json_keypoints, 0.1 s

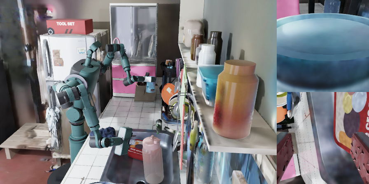R 419 -414 187, 39 83 -41, -17 -37 -91, 41. L 481 312 350, 41 87 -26, 91 -40 10, 66. Camera 593 -1711 972, -10 93 -34, 99 11 0
{"right": {"points": [372.2, -513.5, 236.2, 424.2, -403.2, 215.1, 414.1, -425.8, 159.5]}, "left": {"points": [431.1, 207.9, 381.7, 520.1, 295.1, 354.2, 441.4, 329.8, 345.6]}}

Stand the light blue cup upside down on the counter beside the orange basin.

{"right": {"points": [372.4, -513.5, 236.3, 424.3, -403.2, 215.1, 414.4, -425.7, 159.9]}, "left": {"points": [438.4, 195.3, 320.4, 501.9, 295.4, 290.6, 458.7, 311.0, 286.7]}}
